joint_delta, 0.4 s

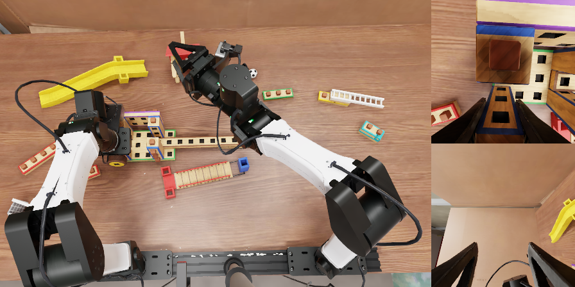R joints 37 104 72 30 -8 90, 437 112 311, 70 72 0, 0 0 -100, 53. L joints 9 89 57 -44 2 8, 315 294 84, 25 0 -97, 2 -100 1, 34. Camera 27 32 872, 34 0 -94, -2 -100 -1

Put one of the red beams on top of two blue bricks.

R500500500500500500501 L500497493504500500519
